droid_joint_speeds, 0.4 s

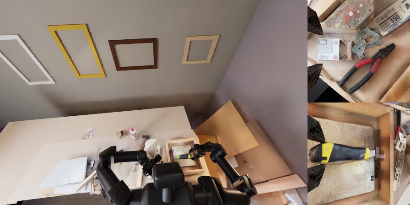R joints 7 -59 5 -106 -1 10 75, 338 -297 77, 0 54 -84, 100 0 -1, 45. L joints -75 42 -102 -124 137 53 71, 216 100 76, 0 0 -100, -79 -62 0, 58. Camera -49 58 1336, 66 -3 -75, -7 -100 -2

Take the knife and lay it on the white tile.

[-0.03, 0.03, 0.05, 0.06, 0.03, -0.04, -0.01, 1.00, 0.00, 0.00, 0.00, 0.00, 0.00, 0.00, 0.00, 0.38]
